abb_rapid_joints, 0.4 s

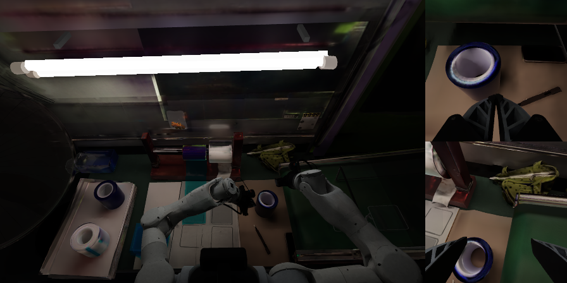R joints -113 12 116 -114 117 49 -23, 465 -312 300, 57 14 -81, 24 -97 0, 80. L joints 29 -72 -19 -92 -33 54 -36, 388 -163 178, 3 -64 -77, -100 -4 0, 0. Camera -65 6 1245, 63 3 -77, 1 -100 -3
T_ROB_R: MoveAbsJ [-113.0,11.7,115.8,-113.6,117.2,48.7,-22.6], vmax, fine, tool0;
T_ROB_R: g_MoveTo 79.6;
T_ROB_L: MoveAbsJ [29.5,-71.8,-18.8,-92.3,-32.8,54.1,-36.1], vmax, fine, tool0;
T_ROB_L: g_MoveTo 0.0;

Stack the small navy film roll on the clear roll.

T_ROB_R: MoveAbsJ [-112.1,10.6,115.8,-106.8,114.5,51.9,-19.7], vmax, fine, tool0;
T_ROB_L: MoveAbsJ [20.5,-79.1,-12.4,-83.4,-30.5,54.4,-43.8], vmax, fine, tool0;
T_ROB_L: g_MoveTo 21.0;
